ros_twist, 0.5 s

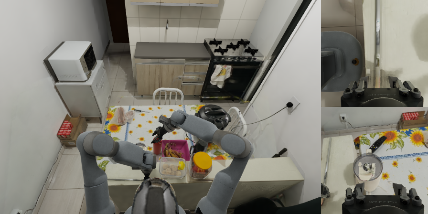R 508 17 365, 8 54 -84, 99 -14 0, 62. L 304 52 168, 0 2 -100, 100 -3 0, 44. Camera -101 3 1313, 70 -4 -72, -3 -100 3

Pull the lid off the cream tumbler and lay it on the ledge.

right_twist: {linear: {x: 0.000, y: 0.000, z: 0.000}, angular: {x: 0.00, y: 0.00, z: 0.00}}
right_gripper: {position: 0.062}
left_twist: {linear: {x: -0.003, y: 0.002, z: 0.023}, angular: {x: 0.01, y: 0.02, z: 0.00}}
left_gripper: {position: 0.046}
